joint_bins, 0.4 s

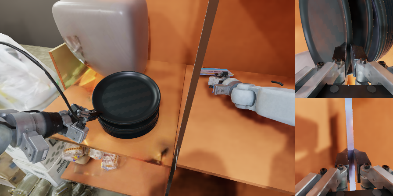R joints -83 -47 27 92 56 -18 12, 681 -561 58, 90 -36 -26, 24 -10 97, 9. L joints 87 36 -72 -99 -27 -32 31, 528 83 129, 46 -75 -48, -11 49 -86, 7. Camera 115 66 519, 71 -27 -64, -36 -93 0

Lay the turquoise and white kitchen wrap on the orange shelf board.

124 131 128 128 127 128 133 0 135 124 119 128 130 131 134 0
